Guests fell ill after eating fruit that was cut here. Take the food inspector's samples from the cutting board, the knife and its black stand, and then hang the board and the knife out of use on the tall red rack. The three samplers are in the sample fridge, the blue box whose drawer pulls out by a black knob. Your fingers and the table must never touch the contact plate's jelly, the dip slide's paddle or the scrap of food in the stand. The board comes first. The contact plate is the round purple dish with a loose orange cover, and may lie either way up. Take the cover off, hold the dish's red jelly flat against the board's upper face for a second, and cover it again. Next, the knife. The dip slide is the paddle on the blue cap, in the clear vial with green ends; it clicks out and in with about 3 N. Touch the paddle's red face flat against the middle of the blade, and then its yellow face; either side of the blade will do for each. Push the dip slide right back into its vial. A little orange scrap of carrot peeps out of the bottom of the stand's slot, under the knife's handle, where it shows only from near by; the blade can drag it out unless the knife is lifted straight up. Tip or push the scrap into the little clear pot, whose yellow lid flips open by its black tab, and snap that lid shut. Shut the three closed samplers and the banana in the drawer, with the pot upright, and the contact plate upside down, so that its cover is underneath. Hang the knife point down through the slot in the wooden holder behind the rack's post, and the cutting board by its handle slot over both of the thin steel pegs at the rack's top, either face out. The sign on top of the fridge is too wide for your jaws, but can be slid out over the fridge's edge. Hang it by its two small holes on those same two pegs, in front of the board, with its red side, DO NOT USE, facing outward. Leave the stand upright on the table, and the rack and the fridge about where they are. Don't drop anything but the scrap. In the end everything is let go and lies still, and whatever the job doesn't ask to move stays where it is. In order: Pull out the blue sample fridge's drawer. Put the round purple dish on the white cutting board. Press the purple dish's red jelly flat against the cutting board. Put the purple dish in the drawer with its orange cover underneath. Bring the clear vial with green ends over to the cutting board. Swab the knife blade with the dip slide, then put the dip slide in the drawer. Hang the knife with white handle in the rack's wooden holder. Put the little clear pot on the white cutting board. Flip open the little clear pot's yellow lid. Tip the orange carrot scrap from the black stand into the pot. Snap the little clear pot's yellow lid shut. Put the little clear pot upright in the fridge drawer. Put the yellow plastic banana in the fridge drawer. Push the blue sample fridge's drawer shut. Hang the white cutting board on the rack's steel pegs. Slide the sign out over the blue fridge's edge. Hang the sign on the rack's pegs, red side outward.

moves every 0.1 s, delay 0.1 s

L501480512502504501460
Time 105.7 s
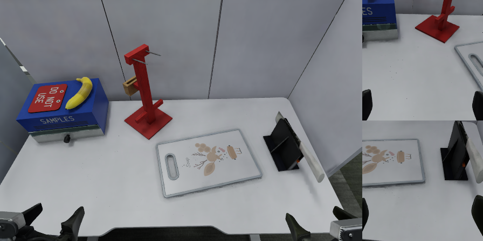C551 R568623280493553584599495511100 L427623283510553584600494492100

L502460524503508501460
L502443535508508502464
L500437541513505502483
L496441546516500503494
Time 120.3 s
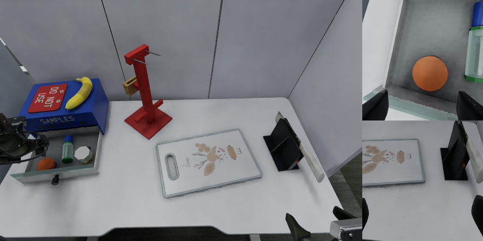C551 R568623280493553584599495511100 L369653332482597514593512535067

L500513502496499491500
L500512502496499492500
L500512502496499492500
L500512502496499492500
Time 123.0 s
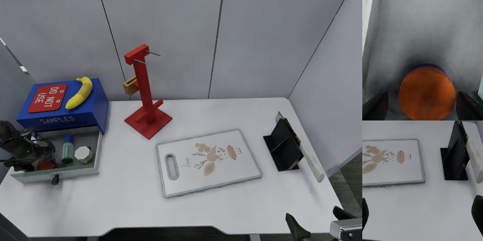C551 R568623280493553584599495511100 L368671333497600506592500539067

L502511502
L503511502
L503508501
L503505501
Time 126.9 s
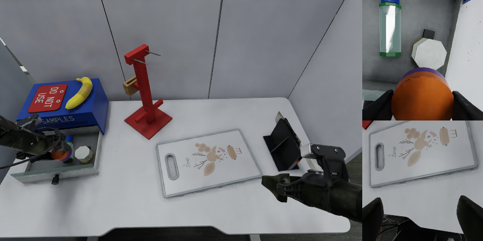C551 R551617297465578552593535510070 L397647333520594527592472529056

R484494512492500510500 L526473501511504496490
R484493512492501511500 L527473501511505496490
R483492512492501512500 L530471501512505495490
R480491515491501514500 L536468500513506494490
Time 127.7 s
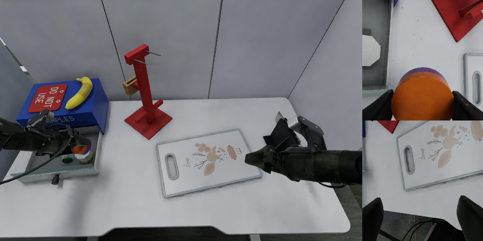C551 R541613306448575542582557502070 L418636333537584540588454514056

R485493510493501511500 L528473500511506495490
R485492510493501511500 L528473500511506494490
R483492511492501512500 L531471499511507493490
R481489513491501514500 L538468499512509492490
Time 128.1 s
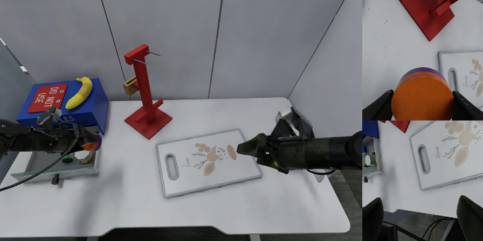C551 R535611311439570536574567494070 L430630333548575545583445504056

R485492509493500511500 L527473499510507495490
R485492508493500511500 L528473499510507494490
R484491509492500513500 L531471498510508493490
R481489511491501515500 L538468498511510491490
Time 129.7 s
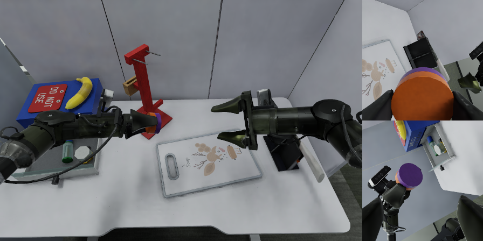C551 R516601326410536524524588460070 L479606332589533530543417464056

R489489502493499511500 L527469498507508490490
R490489501494499511500 L524470498507507491490
R490490500494498510500 L523470497506506491490
R490490500494498510500 L524469496506507490490
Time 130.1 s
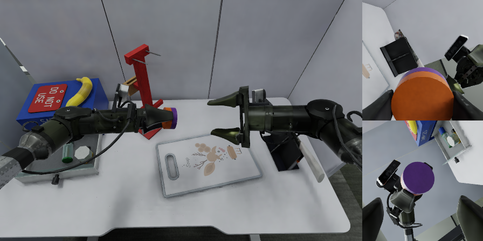C551 R513598328407527523513587453070 L490601332594523523531414460056

R491492499494498509500 L520471497506506491490
R493492498495498508500 L516473498507505492490
R494494498496498507500 L513474497507504493490
R495496497496498506500 L509476496506504495490
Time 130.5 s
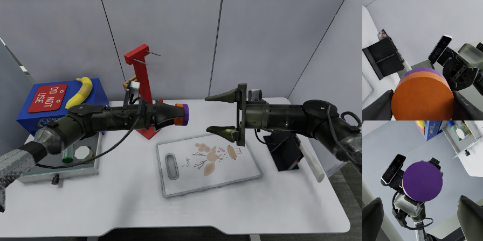C551 R511596328405521523506586449070 L497598332597516519523412458056

R494495497495498507500 L504478496506503496490
R493494498494498508500 L500480497506502497490
R492493498493498509500 L499482496505502497490
R491493498492498510500 L499482496505502497490
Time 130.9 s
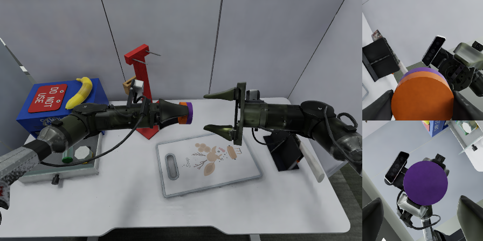C551 R509594329404515522500583445070 L499597332597514518521412458056

R492493497492498510500 L499482496506502498490
R494495497494498508500 L499484497505501498490
R496497497497498505500 L498488497504500499490
R498498496498498503500 L498492498
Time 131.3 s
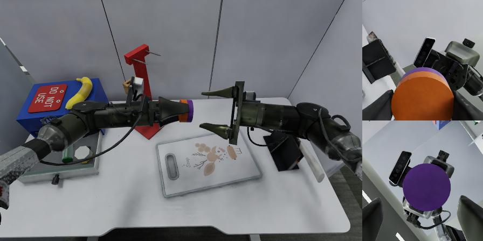C551 R507593329403510522494580440070 L499594331598512517519413455056

R498499496499498502500 L498496499
R498499496499498502500
R498499496499498502500
R499499497
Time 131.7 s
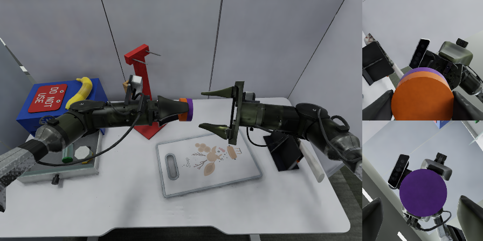C551 R507593329403509522494580440070 L499593331598511517518414453056

R499500498
hold
hold
hold
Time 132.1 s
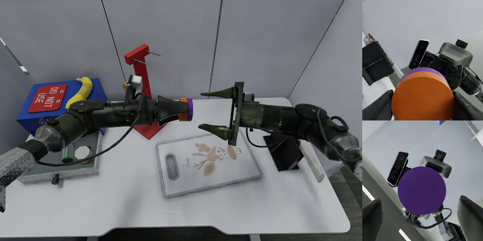C551 R507593329402508521494579439070 L499592331598511517518414453056

hold
R492500501
R486501502
R483501504
R485500507
R488499508502503499500
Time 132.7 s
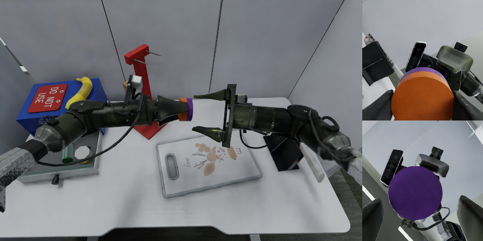C551 R501594328402508518495578438070 L499592331598511517518414453056

R492498508502503499500
R493498507502503499500
R493498507502502499500
R492498507
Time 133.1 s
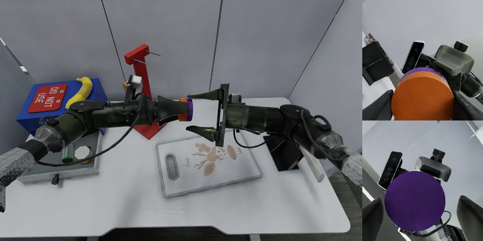C551 R498594328402508519495579439070 L499593331598511517518414453056

R492497507
R495497507
R498497506501503500500
R501497506501503500500
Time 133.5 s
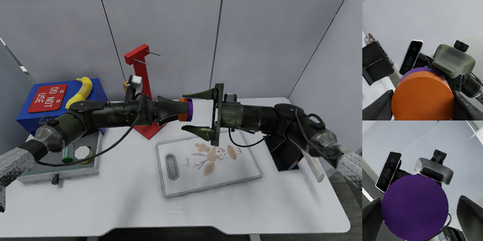C551 R496594329402508518495579439070 L499593331598511517518414453056

R501498505501503500460
R501498505501502499460
R501499504501502499460
R501499503501502499460 L500498501
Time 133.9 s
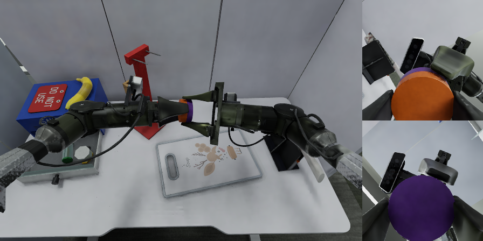C551 R496594329402508519494579439056 L499593330598512517518414453056

R501500503501501499460 L500498501
R501500503501501499460 L500498501
R501499503 L500498501
R501500503
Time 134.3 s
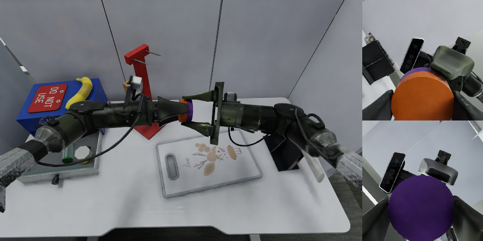C551 R496593330402508519494579439056 L499593330598511517518414453056

R501500502
hold
hold
hold
L500500500499500500515
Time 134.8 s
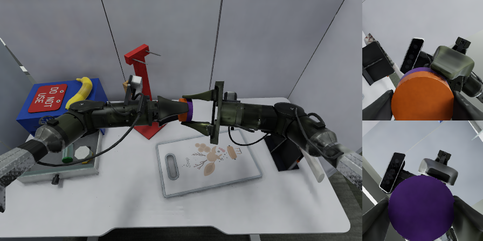C551 R496593330402508519494579439056 L499593330598511517518414453056

L500500500500500500515
L500500500500500500513
R499499497
R499498497 L501502500
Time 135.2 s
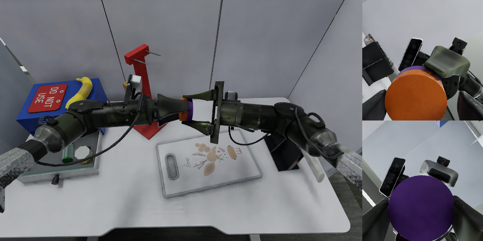C551 R496594331403509521494580440056 L498592331598511517518413453069

R499498497 L501502500
R499498497
R499498497 L485501497500497502500
R499499498 L470501495500494503500
L459501492500492504500
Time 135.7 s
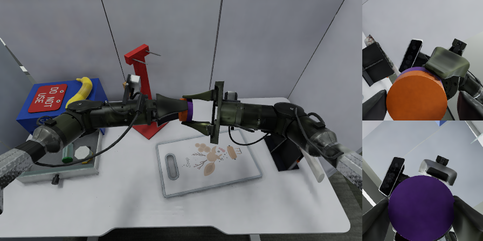C551 R496594330403509520495580440055 L495591331597511521520414453069

L470503492499495504500
L477514486497497510500
L479525481495497517500
L480534477495498523500
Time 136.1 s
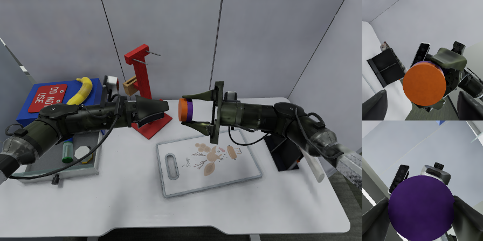C551 R496594330402509520495580440055 L486592329595517527529416453069

L480539479495497525500
R502511495504500493490 L481541480496497526500
R503522490507500485490 L482542480496496526500
R505530486511499479490 L482542479497497526500
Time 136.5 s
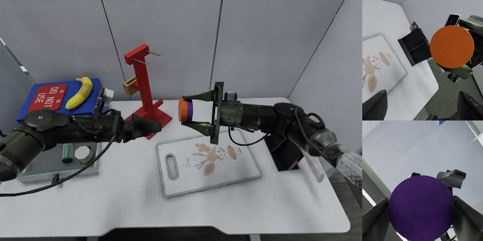C551 R496596329403512520498581441055 L479603320585545528553427457069

R506533484513498477490 L482542479498498526500
R507533485514497477490 L481543479500499527500
R507533485515497477490 L481543478501499527500
R507532486515496477490 L480543479503500526500
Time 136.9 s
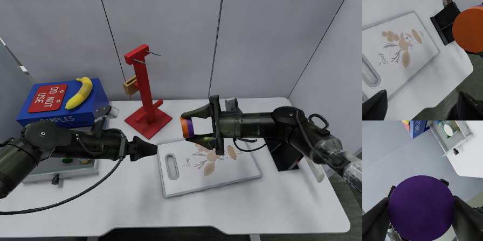C551 R498606323407533518521585452055 L474615313568567529572446456069

R508531487516496478490 L479542479504501525500
R507521493512497485490 L485529487503501517500
R507521493512496485490 L485528487504502517500
R507523492513495483490 L484531485506504518500
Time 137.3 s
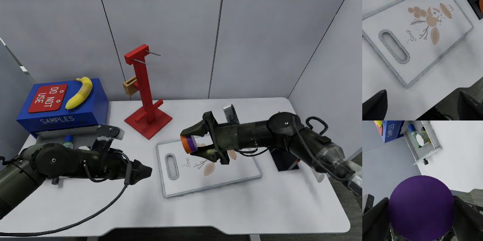C551 R499615319413548515540584463055 L469625307553579530580464452069

R507527489516493481490 L481537482508506521500
R508529490517493480490 L480538481510508521500
R509528491517491481490 L481536483512510520500
R509528491518490481490 L482535483513512518500
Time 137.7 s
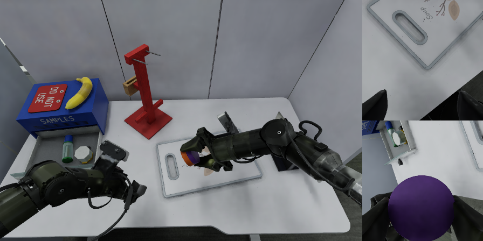C551 R500623314422561514557579477055 L464636300539586532581485443069

R509527492518489482490 L488523490509508512500
R508526492518489482490 L493512497506504506500
R508525493518488483490 L498503501503501501500
R508524494518487483490
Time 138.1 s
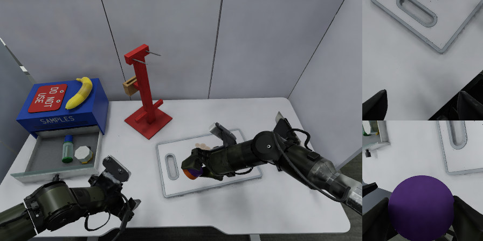C551 R502634308434574512575566500055 L460643297531588537577500436069

R508523494518486484490
R507523495518486485490 L500502501
R506523495518485486490 L500502500
R506522496518484487490
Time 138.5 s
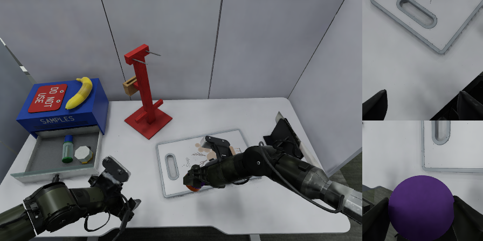C551 R504641304444582512583553520055 L460643297531587538577501436069

R505522496517483487490
R505523496517483487490
R505523496516482487490
R504523497516482488490
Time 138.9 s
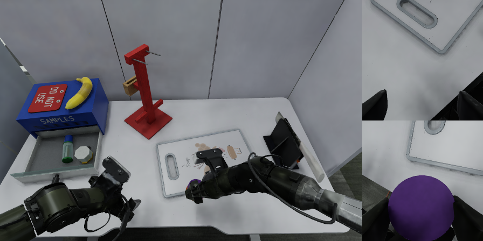C551 R506649300454588514583537542055 L460643297531587538576501436069

R503523497515481489490
R502522496515480489490
R502522496515479490490
R502521496514479490490
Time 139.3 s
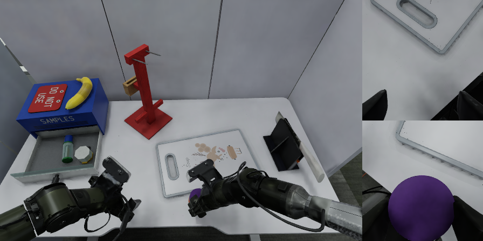C551 R507657296464592515576519562055 L460643297531587538576501436069

R500525497513479491490
R499529497512479492490
R496531500510485496490
R494529503507491499490
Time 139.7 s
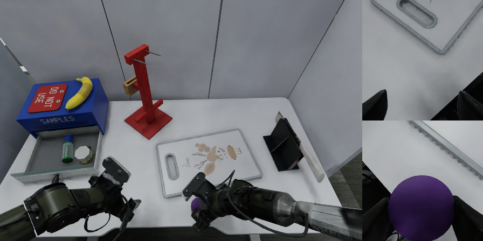C551 R509668293472595517560503580055 L460643297531587538576501436069

R493524506505495501490
R493516506504497503490
R493512505504498503490
R493511505503499503490
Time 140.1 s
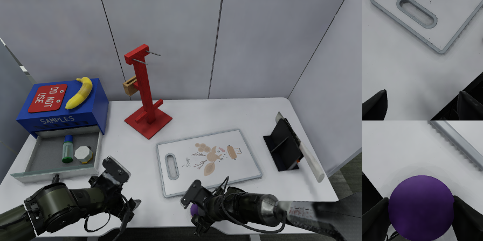C551 R509674293473595518557501582055 L460643297531587538576501436069

R494508505503499503490
R494504504503499503490
R495500504503499503490
R496499503502499502514
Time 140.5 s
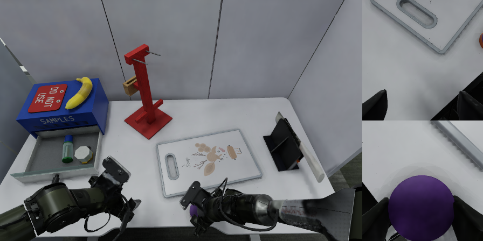C551 R508677294472594519557500582055 L460643297531587538576501436069

R496499502502499502511
R496499502502499502509
R497499502
R498500501
